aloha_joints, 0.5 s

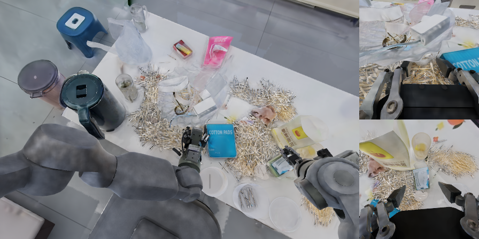R joints -50 49 -10 93 103 -15 68, 420 -303 113, 28 -19 -94, -56 -83 0, 88. L joints 38 -83 65 -53 -68 -32 -63, 436 57 8, 80 20 -56, 24 -97 0, 61. Camera 213 32 753, 27 14 -95, 45 -89 0
[0.664, -1.455, 1.137, -0.919, -1.191, -0.561, -1.101, 0.69, -0.877, 0.850, -0.174, 1.620, 1.794, -0.259, 1.189, 1.00]

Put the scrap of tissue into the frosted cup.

[0.676, -1.447, 1.116, -0.924, -1.178, -0.548, -1.095, 0.51, -0.877, 0.850, -0.174, 1.620, 1.794, -0.259, 1.189, 1.00]
